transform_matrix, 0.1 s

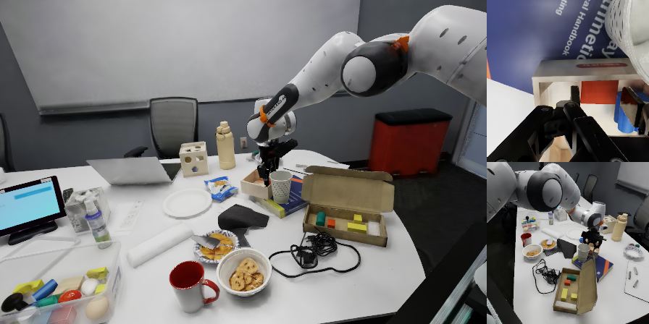R 739 7 94, -2 0 -100, -33 94 0, 46. Camera 12 591 615, 77 -49 -42, -56 -82 -8
matrix: -0.944 -0.329 -0.015 0.739 -0.329 0.944 -0.002 0.007 0.015 0.003 -1.000 0.094; gripper: 0.046

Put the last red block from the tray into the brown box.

matrix: -0.947 -0.320 -0.007 0.736 -0.320 0.947 -0.002 0.005 0.007 0.000 -1.000 0.096; gripper: 0.045
